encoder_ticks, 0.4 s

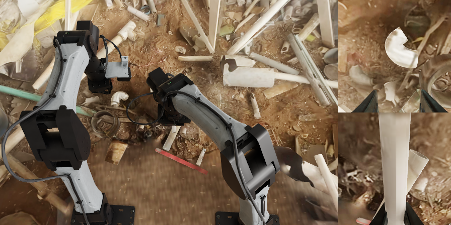R joints 39 119 97 -68 1 36, 311 19 67, 1 -1 -100, 6 -100 1, 15. L joints 5 119 109 -76 4 79, 413 256 119, 6 -6 -100, -96 -27 -4, 44. Camera 49 17 801, 38 3 -93, 6 -100 -1
2490,3402,3154,1275,2057,2452,15,2106,3400,3284,1179,2092,2952,44

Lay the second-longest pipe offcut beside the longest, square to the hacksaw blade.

2495,3309,3047,1304,2049,2607,0,2015,3452,3341,1183,2085,2841,43
